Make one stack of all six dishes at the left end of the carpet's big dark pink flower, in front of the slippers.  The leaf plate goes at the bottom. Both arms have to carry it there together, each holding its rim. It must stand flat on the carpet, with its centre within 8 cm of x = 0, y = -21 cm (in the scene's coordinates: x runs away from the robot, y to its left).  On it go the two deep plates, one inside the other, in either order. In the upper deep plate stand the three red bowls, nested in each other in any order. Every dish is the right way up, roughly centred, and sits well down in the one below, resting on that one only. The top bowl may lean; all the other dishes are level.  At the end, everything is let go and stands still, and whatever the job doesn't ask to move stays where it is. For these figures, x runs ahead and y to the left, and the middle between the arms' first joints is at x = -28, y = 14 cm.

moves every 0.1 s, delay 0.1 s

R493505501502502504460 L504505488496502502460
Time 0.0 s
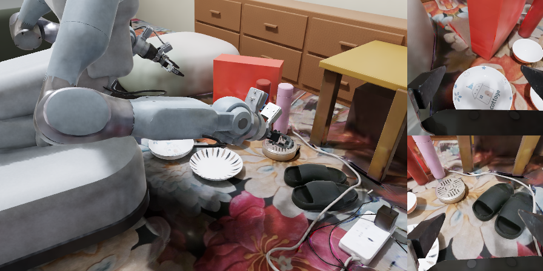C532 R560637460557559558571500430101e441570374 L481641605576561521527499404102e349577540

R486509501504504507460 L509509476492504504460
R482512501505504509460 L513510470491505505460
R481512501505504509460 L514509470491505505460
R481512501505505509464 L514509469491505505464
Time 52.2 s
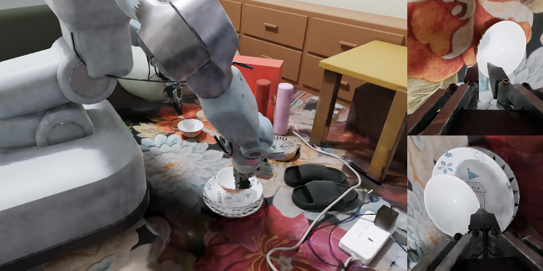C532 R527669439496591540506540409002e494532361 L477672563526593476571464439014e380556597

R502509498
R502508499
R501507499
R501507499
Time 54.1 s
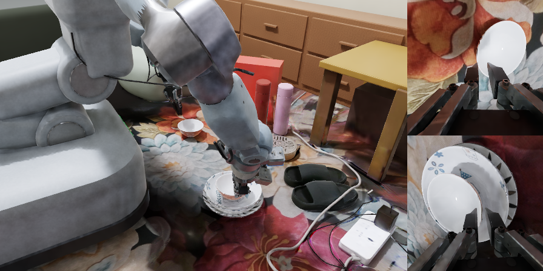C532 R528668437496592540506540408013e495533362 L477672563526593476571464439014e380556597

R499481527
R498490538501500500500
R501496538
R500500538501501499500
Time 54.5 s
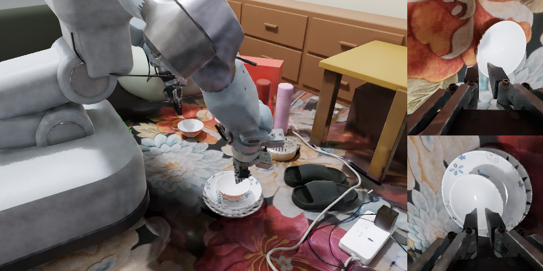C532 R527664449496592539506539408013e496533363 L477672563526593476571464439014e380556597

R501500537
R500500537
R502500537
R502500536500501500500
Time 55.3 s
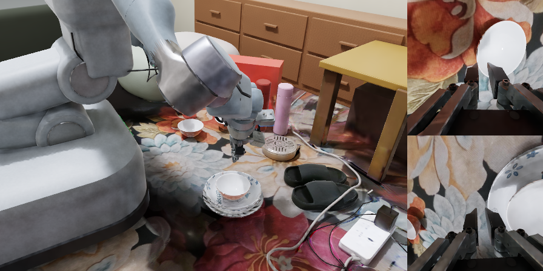C532 R528665477498592539504539408013e498554374 L477672563526593476571464439014e380556597

R501502535500501500500
R500502534
R500502534500501500500
R501502534
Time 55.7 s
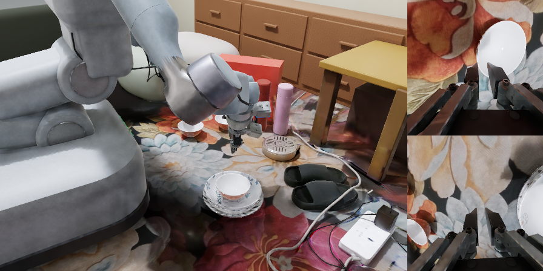C532 R528666492498592539503539408013e500563384 L477672563526593476571464439014e380556597

R501502534
R501502533500501499500
R501502533
R500503533
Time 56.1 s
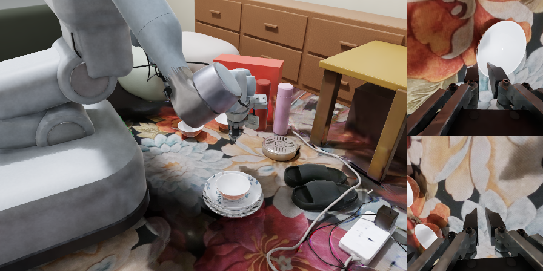C532 R528666506499592539503539408013e501570394 L477672563526593476571464439014e380556597

R502503533499501500500
R502503533
R501502533
R501503532500501500500
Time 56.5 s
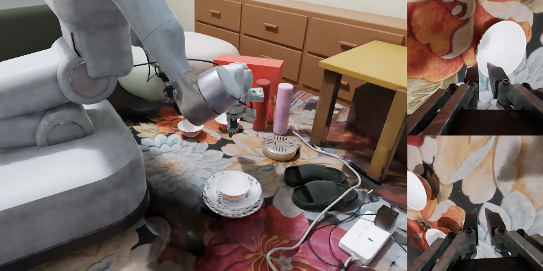C532 R528667520499592538502538408013e502576407 L477672563526593476571464439014e380556597

R502503532e497513531
R501503532499501500500e496513533
R502502533
R503502533500502500500
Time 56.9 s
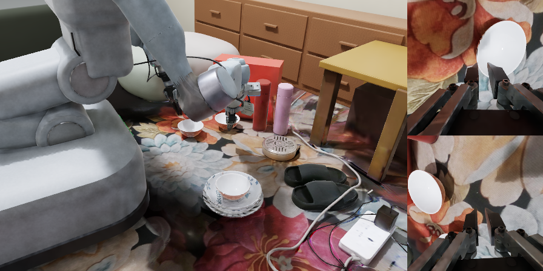C532 R528668534499592538501538408013e502580419 L477672563526593476571464439014e380556597

R502503532
R500503518
R501503515
R503504517
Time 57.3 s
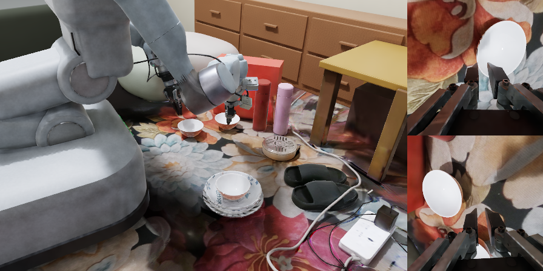C532 R529669543500592538500538408013e503582430 L477672563526593476571464439014e380556597

R500501521
R501501511
R502502508499501499500
R501502509
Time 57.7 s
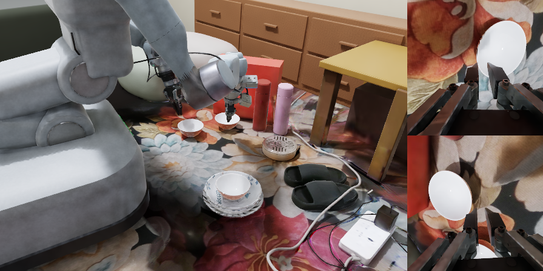C532 R529670550501593538499538407013e503582436 L477672563526593476571464439014e380556597

R499500511
R501501507
R501501507e507495507
R500501508e508494507
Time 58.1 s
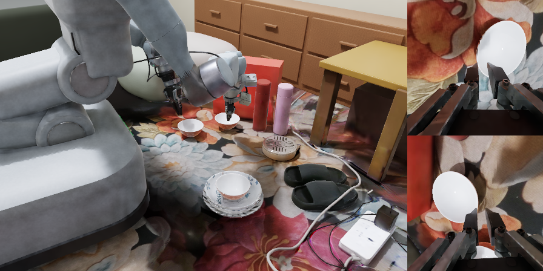C532 R529670554501593538499538407013e503582440 L477672563526593476571464439014e380556597

R501501507
R500501506
R500500504
hold
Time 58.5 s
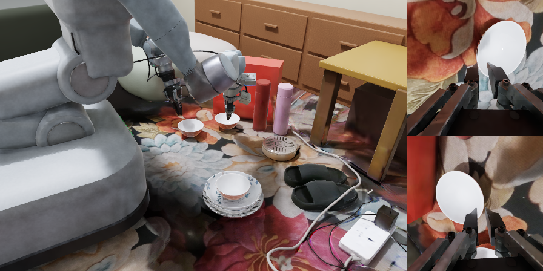C532 R529670556501593538499538407013e505580442 L477672563526593476571464439014e380556597

hold
hold
hold
R499508501500501501513 L501509501500500500512
R499515502500501501513 L502515502500500499512
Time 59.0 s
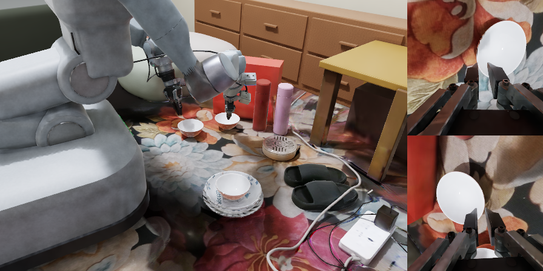C532 R529671557501592538499538408016e504581443 L478673563526593476571464439017e380557596

R499517500500500501509 L501517502499500500508
R499515500 L501514501
R500512501 L503511500
R499509502 L504508498
